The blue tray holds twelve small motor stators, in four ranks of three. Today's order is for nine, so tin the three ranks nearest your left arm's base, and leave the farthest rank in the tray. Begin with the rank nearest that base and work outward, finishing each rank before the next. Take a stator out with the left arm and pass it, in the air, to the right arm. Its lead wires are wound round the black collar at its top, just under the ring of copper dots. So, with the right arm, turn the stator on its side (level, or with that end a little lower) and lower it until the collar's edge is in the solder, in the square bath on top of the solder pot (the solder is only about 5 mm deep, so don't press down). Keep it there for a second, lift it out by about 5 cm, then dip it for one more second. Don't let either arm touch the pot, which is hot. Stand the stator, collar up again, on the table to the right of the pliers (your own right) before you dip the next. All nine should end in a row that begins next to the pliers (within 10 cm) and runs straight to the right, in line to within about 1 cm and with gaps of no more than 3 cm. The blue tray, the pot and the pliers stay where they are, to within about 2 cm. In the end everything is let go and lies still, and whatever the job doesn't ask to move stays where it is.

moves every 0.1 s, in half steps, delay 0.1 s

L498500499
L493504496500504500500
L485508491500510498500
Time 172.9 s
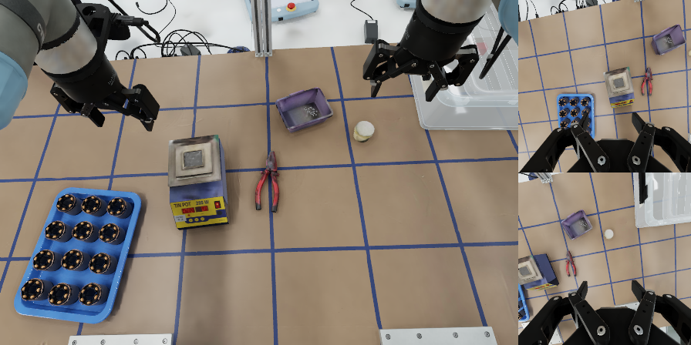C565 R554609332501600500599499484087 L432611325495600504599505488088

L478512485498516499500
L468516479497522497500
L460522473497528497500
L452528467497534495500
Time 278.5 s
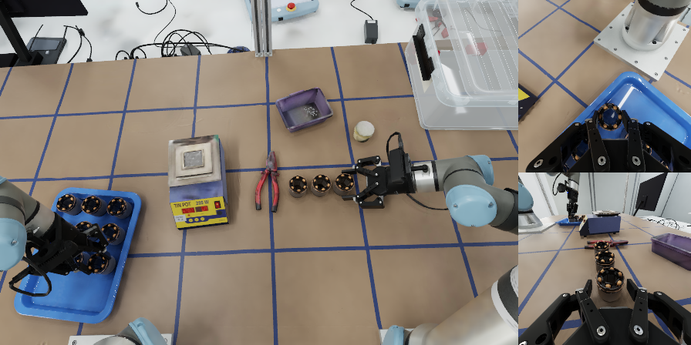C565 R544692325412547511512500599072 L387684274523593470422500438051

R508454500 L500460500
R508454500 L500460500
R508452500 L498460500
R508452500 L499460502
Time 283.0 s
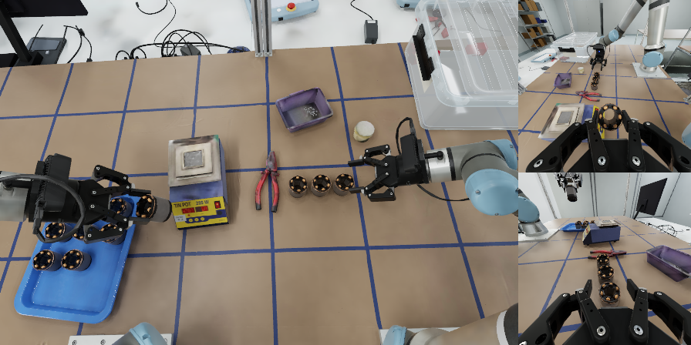C565 R543677324413549507509502600072 L437633293578562508510500401051

R362460502483470467500
R330448497484468461500
R302434492487470456500
R275418482492472452500
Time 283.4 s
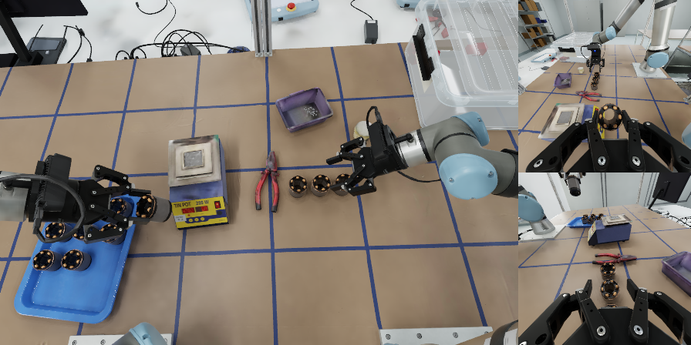C565 R529673324419559494499508600072 L437633293578562508510500401051

R255400469498476451500
R305416471501482463500
R295404457506486466500
R286390442511490468500
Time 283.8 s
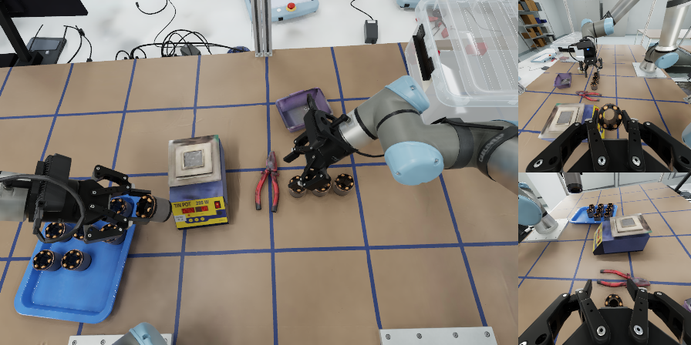C565 R503664322433573484490512599072 L437633293578562508510500401051

R329410450509494477500
R312394434513496478500
R304382417514498482500
R295368399517500485500
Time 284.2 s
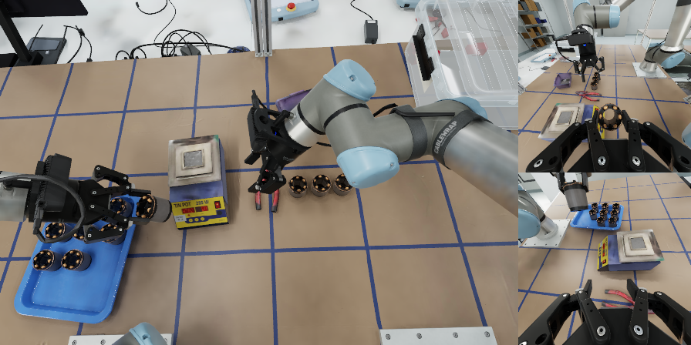C565 R477651314443581485488510599072 L437633293578562508510500401051

R336392415514500490500
R345390409515502492500
R364396410514502497500
R380404415512504497500
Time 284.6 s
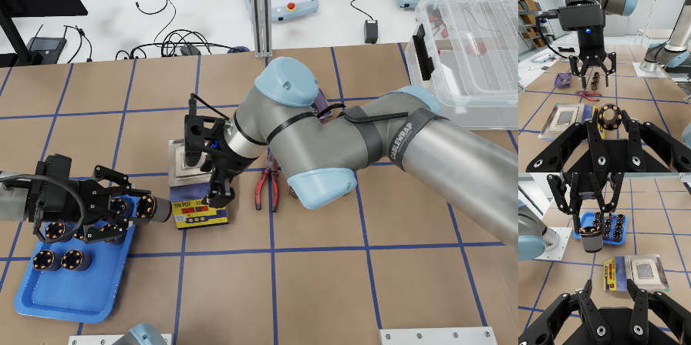C565 R457638303447584490488504599072 L437633293578562508510500401051

R404420429510504500500
R436444450506502500500
R462464470
R480478484
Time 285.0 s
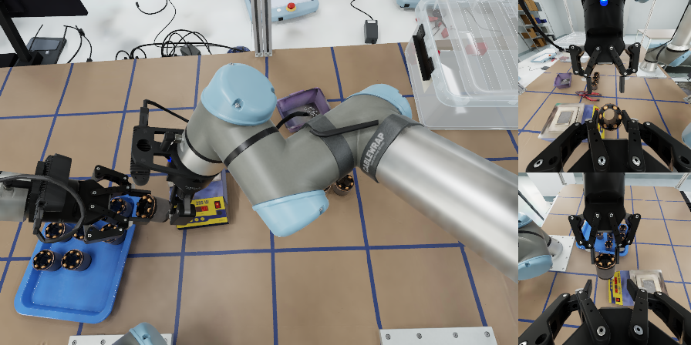C565 R447630296448585493489501599072 L437633293578562508510500401051

R490486492
R493492498
R496494499
R498494500
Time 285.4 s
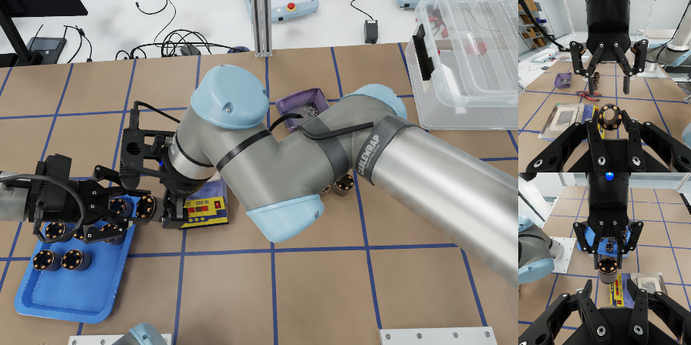C565 R445629294448585494489501599072 L437633293578562508510500401051

R498496500
hold
hold
hold
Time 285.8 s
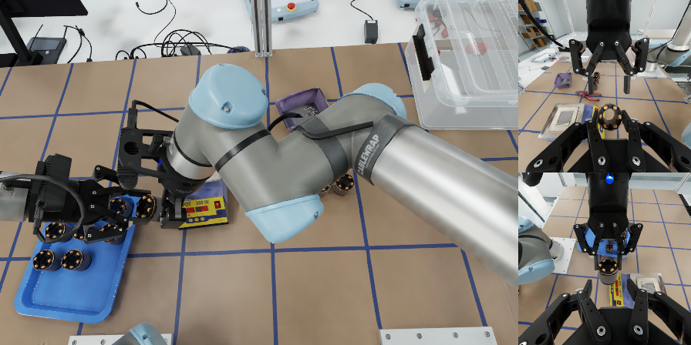C565 R445628294447585494489500599072 L437633293578562508510500401051

hold
R496510499
R489520499
R483530498
R478540495
R476546496
R476548494
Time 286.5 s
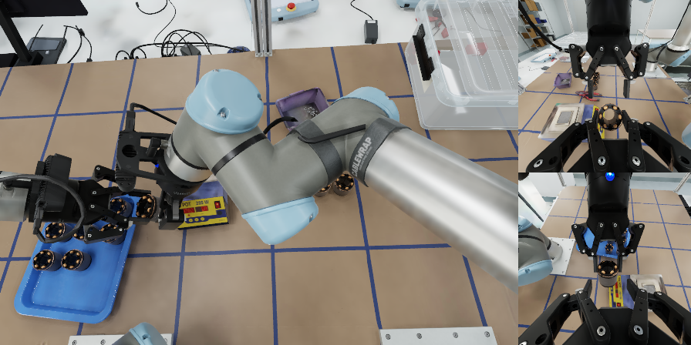C565 R442631294447585494489500599072 L437633293578562508510500401051

R474548496
R476546496
R478542495
R483536496
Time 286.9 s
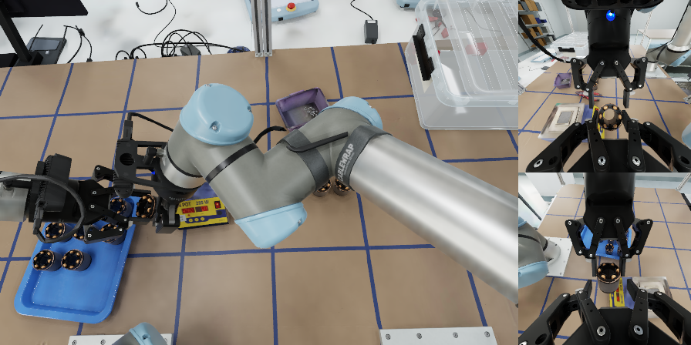C565 R439636294447585494489500599072 L437633293578562508510500401051

R484534496
R487528497
R489524497
R493520498
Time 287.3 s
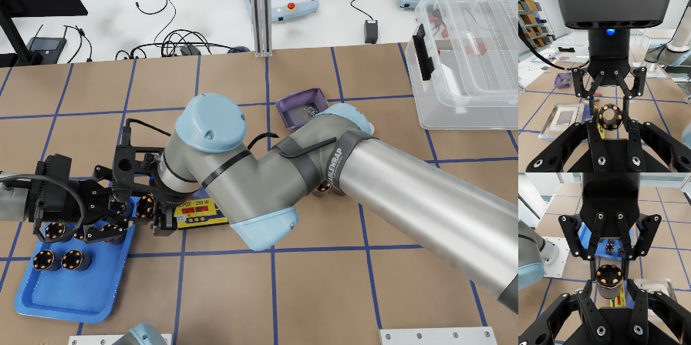C565 R438638294447585494489500599072 L437633293578562508510500401051

R495516497
R497514497500500498460
R498510499500500498460
R500510498500500498460
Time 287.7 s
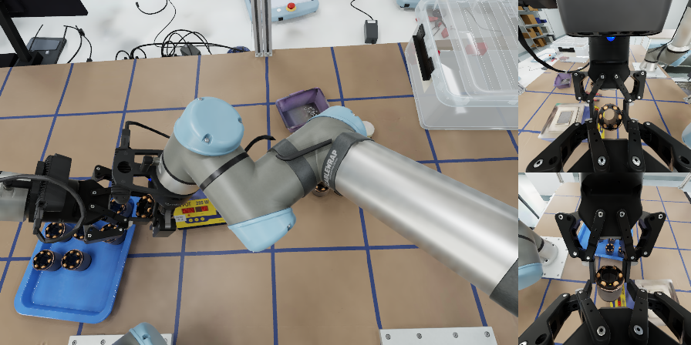C565 R437640293447585494489500599072 L437633293578562508510500401051

R500508498
R500506498500500500460
R500506498500500500460
R500504498500500500460 L500500500500500500519
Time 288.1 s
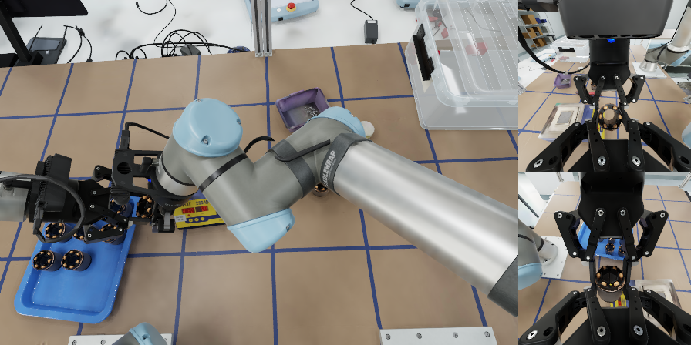C565 R437640293447585495489500599051 L437633293578562508510500401051

R501504498498500500460 L500498500500500500519
R506498499 L494492500500500500519
R510490500 L487486499500500500519
R515480500 L479478499500500500515
